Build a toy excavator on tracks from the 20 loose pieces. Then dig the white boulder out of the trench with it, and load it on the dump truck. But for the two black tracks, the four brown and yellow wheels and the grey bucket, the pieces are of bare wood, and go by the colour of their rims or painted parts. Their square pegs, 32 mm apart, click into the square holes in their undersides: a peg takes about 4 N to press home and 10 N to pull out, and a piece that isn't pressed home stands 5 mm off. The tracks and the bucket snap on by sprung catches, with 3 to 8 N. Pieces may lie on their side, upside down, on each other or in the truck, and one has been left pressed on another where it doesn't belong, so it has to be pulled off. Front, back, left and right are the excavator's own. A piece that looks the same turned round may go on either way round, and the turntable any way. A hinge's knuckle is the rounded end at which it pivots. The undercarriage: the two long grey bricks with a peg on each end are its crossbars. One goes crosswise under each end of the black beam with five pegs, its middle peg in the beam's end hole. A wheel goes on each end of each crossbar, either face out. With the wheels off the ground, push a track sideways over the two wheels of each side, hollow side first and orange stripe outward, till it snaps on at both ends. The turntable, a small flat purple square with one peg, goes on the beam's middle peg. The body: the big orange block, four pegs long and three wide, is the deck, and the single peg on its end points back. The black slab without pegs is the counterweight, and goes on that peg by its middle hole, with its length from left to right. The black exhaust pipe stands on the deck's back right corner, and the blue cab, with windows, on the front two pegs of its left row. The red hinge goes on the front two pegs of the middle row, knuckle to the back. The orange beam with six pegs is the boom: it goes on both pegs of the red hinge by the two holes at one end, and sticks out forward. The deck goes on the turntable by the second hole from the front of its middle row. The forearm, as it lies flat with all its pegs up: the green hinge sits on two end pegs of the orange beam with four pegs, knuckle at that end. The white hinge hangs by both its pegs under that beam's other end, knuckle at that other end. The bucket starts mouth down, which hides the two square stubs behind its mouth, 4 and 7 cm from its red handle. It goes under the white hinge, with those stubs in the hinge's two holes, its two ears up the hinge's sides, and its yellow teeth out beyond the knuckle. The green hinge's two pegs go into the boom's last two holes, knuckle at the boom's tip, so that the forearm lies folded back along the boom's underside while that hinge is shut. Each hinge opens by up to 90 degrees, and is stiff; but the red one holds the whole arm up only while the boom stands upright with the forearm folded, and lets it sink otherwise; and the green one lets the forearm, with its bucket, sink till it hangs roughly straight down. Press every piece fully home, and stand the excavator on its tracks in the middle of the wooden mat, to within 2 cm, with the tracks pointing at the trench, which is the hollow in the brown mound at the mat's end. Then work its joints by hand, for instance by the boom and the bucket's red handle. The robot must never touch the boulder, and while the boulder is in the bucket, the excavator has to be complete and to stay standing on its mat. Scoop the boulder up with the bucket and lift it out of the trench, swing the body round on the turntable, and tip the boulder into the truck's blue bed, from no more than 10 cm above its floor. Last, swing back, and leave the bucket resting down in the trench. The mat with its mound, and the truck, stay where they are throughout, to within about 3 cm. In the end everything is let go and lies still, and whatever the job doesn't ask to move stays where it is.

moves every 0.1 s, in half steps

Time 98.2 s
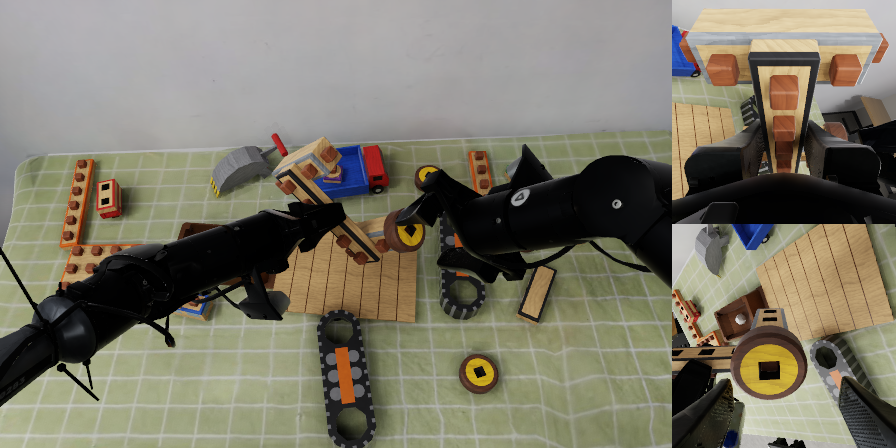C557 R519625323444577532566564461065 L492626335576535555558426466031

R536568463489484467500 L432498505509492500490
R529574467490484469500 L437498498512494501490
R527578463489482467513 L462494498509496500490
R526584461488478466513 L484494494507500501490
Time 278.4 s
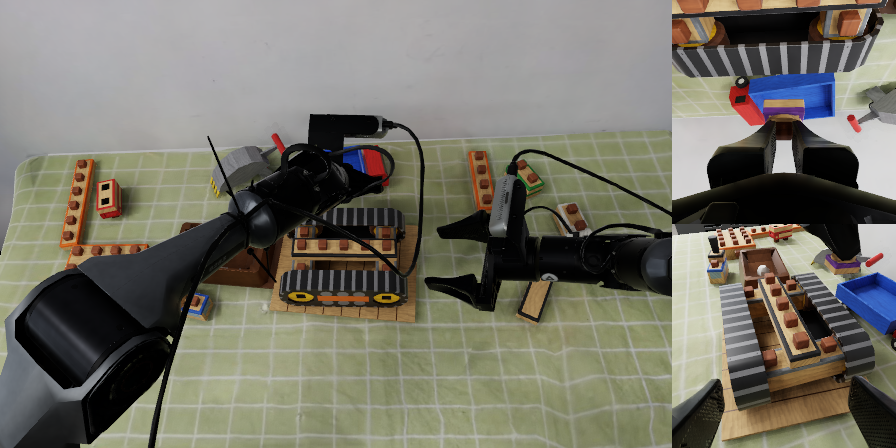C557 R527656335413540527530500595077 L493650364507578562401501511012

L506480438501494502490
L503488430502494504490
L502492424502492504490
L503490435504494503490
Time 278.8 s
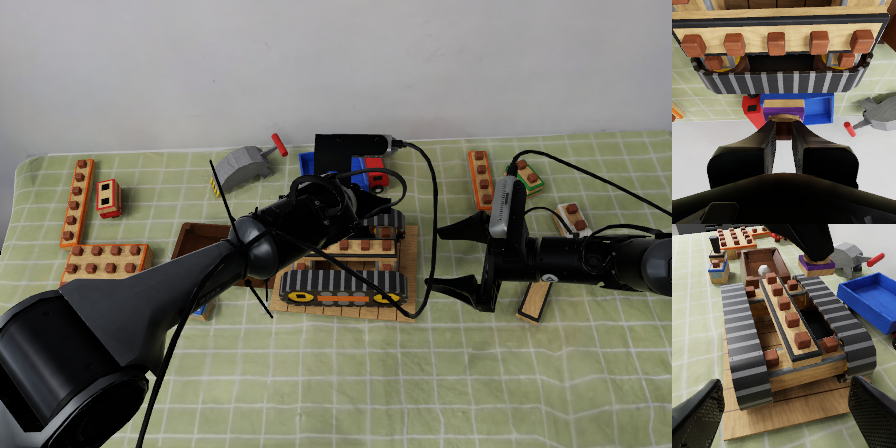C557 R526656335413540527530501596077 L495649355506578562400500509012

L499496450504494503490
L495504460504496503490
L493508466504496503490
L493506470
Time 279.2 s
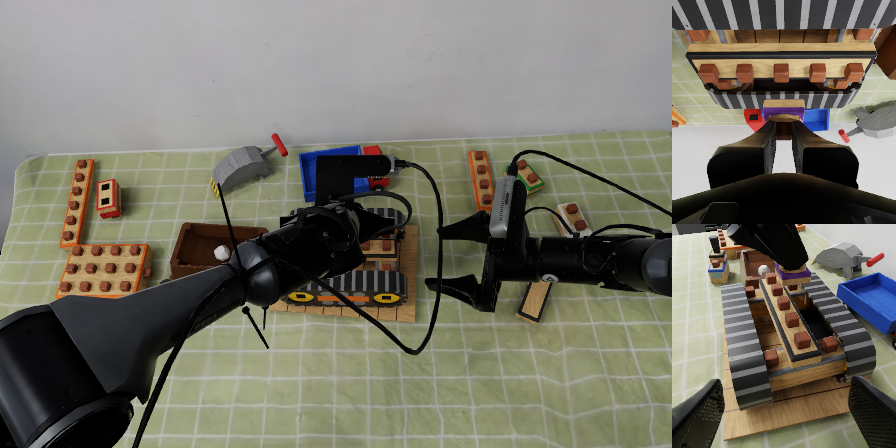C557 R527656335413540527530501596077 L495650348504578563400500506012

L497500479
L499500487
L499504494
L500508496
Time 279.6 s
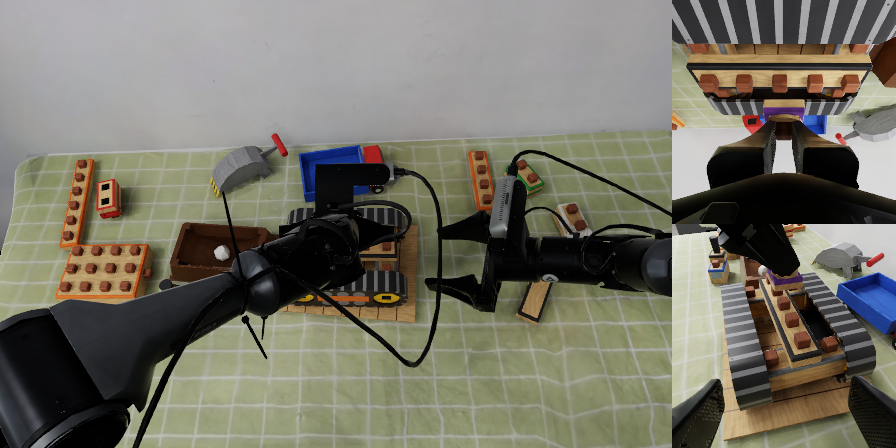C557 R527656335413540527530501596077 L495651346503577563400500505012

L500512496
L500512496
L500510496
L500508496
